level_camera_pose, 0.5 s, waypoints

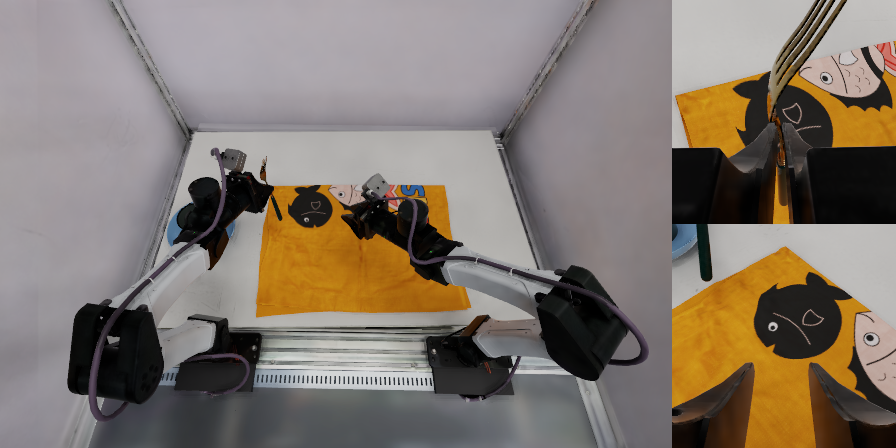R 32 659 405, -74 18 64, 65 0 76, 34. L -176 653 475, 45 23 86, 88 -28 -39, 6. Camera 850, 0 87 49, 100 0 0
R508665351426518564565500576034 L456663369545523586588472461006

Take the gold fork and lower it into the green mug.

R510670350427524564566500575034 L438659370536531588593485467000
